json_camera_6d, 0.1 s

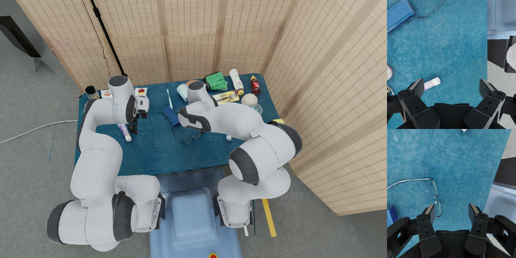R 32 -6 1180, 6 57 82, 42 73 -54, 53. L -288 -21 1049, -3 49 87, 4 87 -49, 85. Camera 1231, 1 -47 -88
{"right": {"position": [0.032, -0.006, 1.180], "rotation": [0.907, -0.375, 0.191, 0.416, 0.732, -0.540], "gripper": 0.053}, "left": {"position": [-0.288, -0.021, 1.049], "rotation": [0.999, -0.024, 0.047, 0.044, 0.873, -0.485], "gripper": 0.085}}

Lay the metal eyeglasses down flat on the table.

{"right": {"position": [0.004, -0.003, 1.202], "rotation": [0.884, -0.416, 0.212, 0.460, 0.697, -0.550], "gripper": 0.047}, "left": {"position": [-0.288, -0.021, 1.049], "rotation": [0.999, -0.024, 0.047, 0.044, 0.873, -0.485], "gripper": 0.085}}
